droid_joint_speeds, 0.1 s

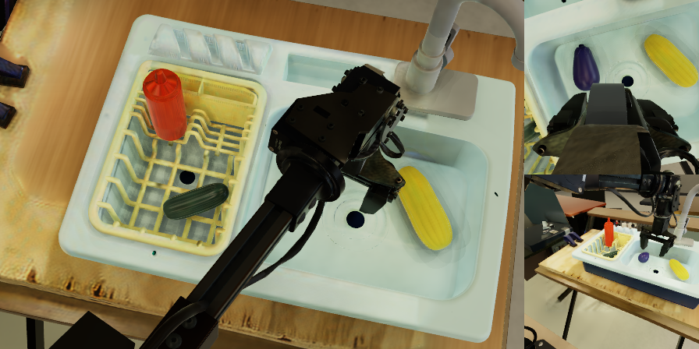R joints -20 22 -18 3 82 -9, 379 -131 81, 1 2 -100, -23 -97 -2, 51. Camera 107 -125 718, 38 9 -92, 24 -97 0

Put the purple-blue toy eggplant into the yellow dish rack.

[0.04, 0.02, 0.00, 0.01, -0.02, 0.07, 0.00]
